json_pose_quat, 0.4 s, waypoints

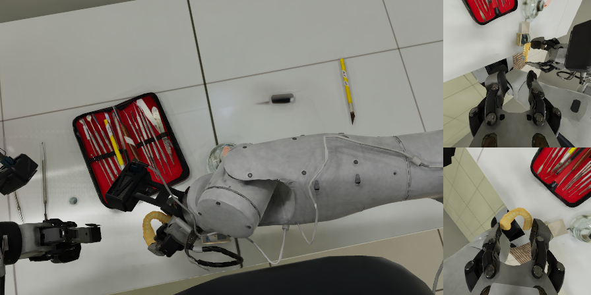R 291 85 142, -2 51 -86, 75 -56 -35, 62. L 300 196 205, 1 -66 -75, 1 -75 66, 39. Camera 184 10 967, 27 -5 -96, -20 -98 0
{"right": {"position": [0.291, 0.085, 0.142], "rotation": [0.245, -0.878, -0.399, -0.098], "gripper": 0.062}, "left": {"position": [0.300, 0.196, 0.205], "rotation": [0.355, 0.935, 0.004, 0.002], "gripper": 0.039}}

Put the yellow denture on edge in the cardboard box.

{"right": {"position": [0.294, 0.068, 0.144], "rotation": [0.337, -0.837, -0.407, -0.142], "gripper": 0.046}, "left": {"position": [0.304, 0.152, 0.202], "rotation": [0.355, 0.935, 0.001, -0.002], "gripper": 0.040}}
